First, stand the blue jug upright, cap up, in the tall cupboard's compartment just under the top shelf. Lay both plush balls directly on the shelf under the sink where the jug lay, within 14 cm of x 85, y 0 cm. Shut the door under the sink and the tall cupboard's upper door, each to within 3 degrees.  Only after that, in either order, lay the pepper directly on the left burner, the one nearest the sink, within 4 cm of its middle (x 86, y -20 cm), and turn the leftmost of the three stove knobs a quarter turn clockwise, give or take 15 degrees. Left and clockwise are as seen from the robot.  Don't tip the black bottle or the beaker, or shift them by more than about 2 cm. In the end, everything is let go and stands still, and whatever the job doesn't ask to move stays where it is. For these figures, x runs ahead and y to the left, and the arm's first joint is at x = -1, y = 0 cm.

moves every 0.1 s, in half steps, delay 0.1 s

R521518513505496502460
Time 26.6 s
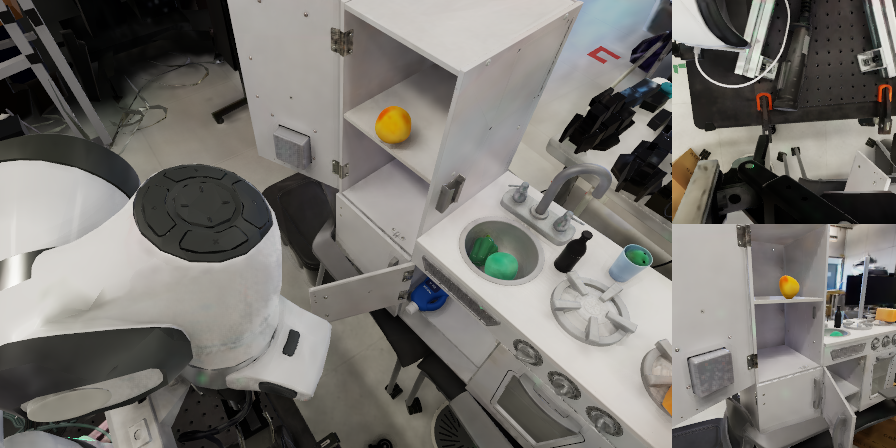C554 R465634283485599500450493586089e364549243

R539536527512490504460
R558552541518486506460
R547546535516488506462
R550548538516486508472
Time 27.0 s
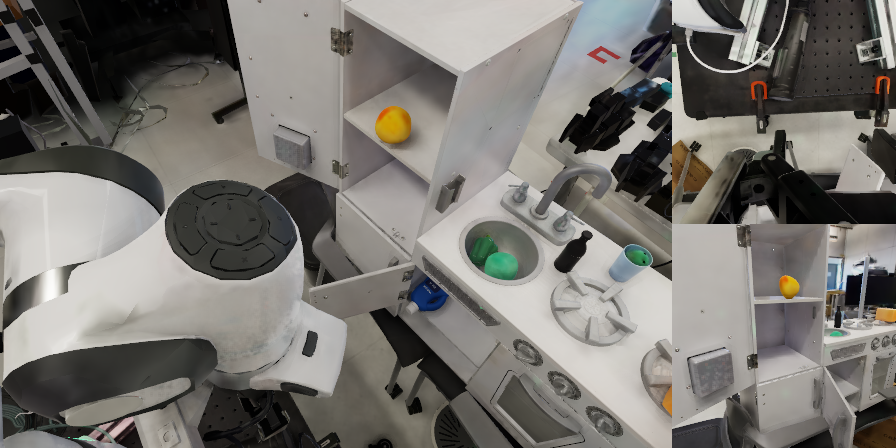C554 R470638286485599504447489584062e369546244

R559546543518484508481
R568548550521482509491
R557536537516488506500
R559540538516486506500
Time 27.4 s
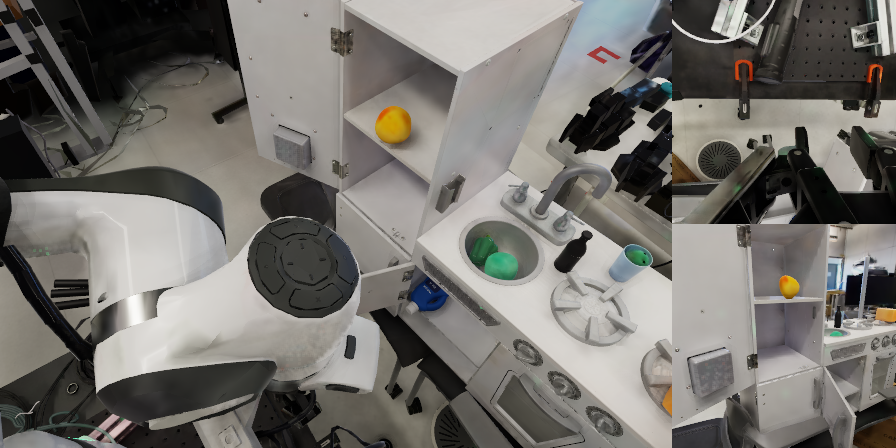C554 R477646291481598511442480579038e381542247

R564544540518486506500
R572550548520484507500
R558538536515488505500
R561544537515488505500
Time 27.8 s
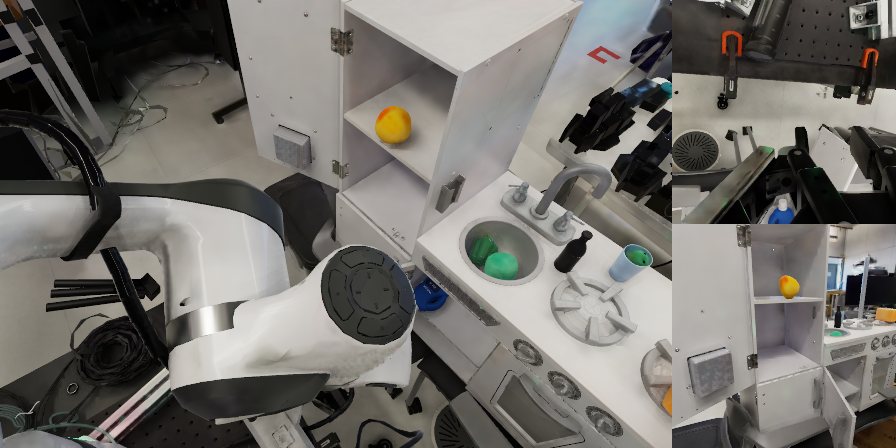C554 R484652297478596518438472574038e393539252

R564546540516488502500
R571552546520488502500
R558542534516490502500
R561546533515492500500
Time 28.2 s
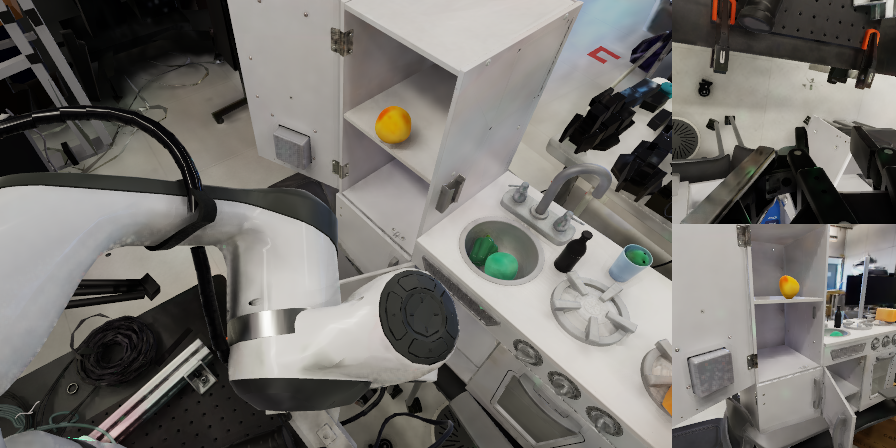C554 R491659302475594524435465568038e405538259

R566550538518494497500
R572556544522494495500
R557544533516496496500
R560550534516498496500
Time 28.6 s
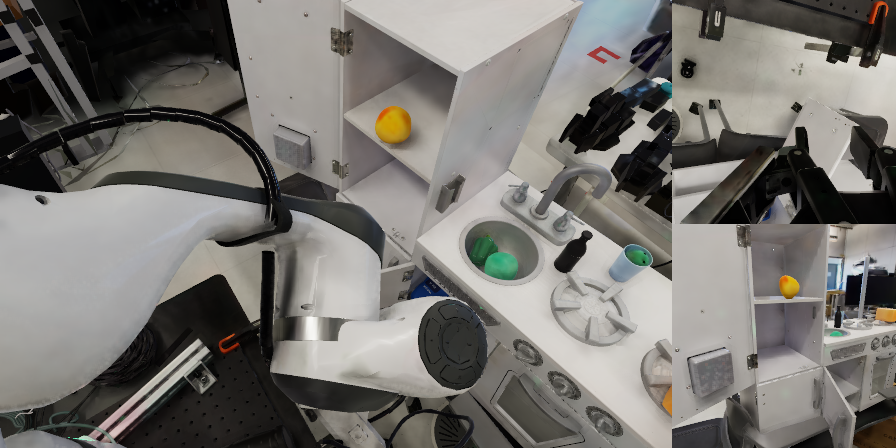C554 R498666307475591532434460563038e416540266

R564554538517500493500
R570558544522502491500
R557548533517500493500
R557552533516502491500
